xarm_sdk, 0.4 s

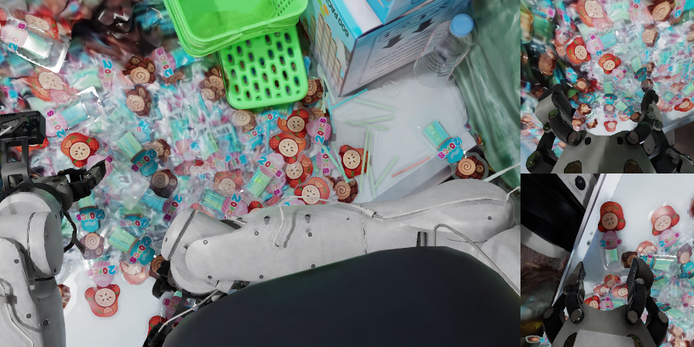R 225 117 73, -17 27 -95, 68 73 8, 78. L 454 246 166, 55 -9 -83, -15 -99 0, 120. Camera 181 8 1123, 19 -5 -98, -27 -96 0
right.set_servo_cartesian([225.4, 116.9, 73.1, 174.9, -17.9, 138.8])
right.set_gripper_position(549)
left.set_servo_cartesian([453.6, 245.8, 165.7, -180.0, -33.7, -8.8])
left.set_gripper_position(850)

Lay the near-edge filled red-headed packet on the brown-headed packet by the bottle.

right.set_servo_cartesian([223.0, 132.8, 49.5, 178.1, -15.6, 143.8])
right.set_gripper_position(546)
